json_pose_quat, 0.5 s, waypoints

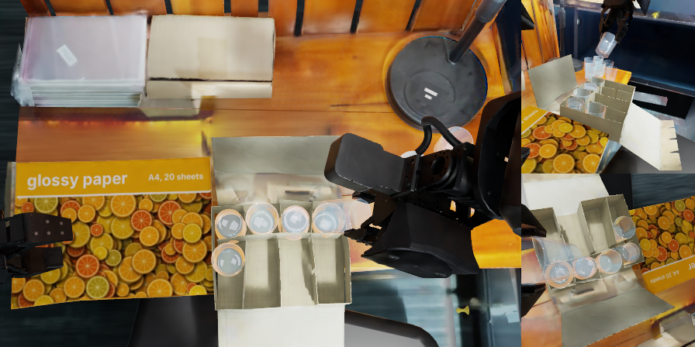R 297 -78 200, -2 39 -92, 98 -16 -9, 43. L 232 281 195, 21 -88 -42, -25 36 -90, 105. Camera 156 39 990, 23 2 -97, 9 -100 0
{"right": {"position": [0.297, -0.078, 0.200], "rotation": [0.162, -0.751, -0.629, -0.119], "gripper": 0.043}, "left": {"position": [0.232, 0.281, 0.195], "rotation": [0.017, -0.166, 0.826, -0.539], "gripper": 0.105}}

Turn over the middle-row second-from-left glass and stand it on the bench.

{"right": {"position": [0.304, -0.167, 0.202], "rotation": [-0.031, -0.801, -0.594, 0.073], "gripper": 0.030}, "left": {"position": [0.225, 0.286, 0.191], "rotation": [0.010, -0.169, 0.831, -0.530]}}
